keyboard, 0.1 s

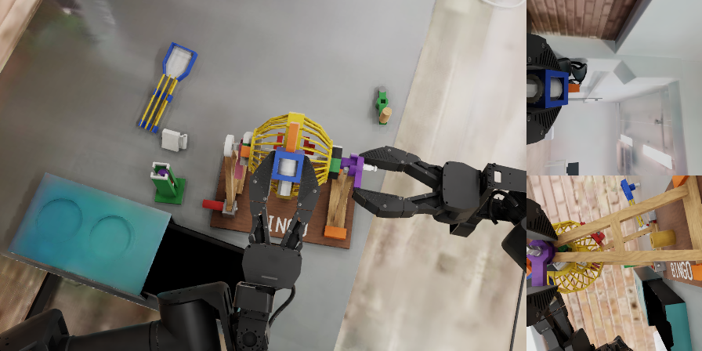R 151 810 283, -98 0 18, -18 -18 -97, 55. L 36 732 280, 16 -29 94, 99 0 -17, 40. Camera 1013, 0 94 33, 100 0 0

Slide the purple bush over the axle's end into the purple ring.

R> f1 i3 l1 x41 L> x40
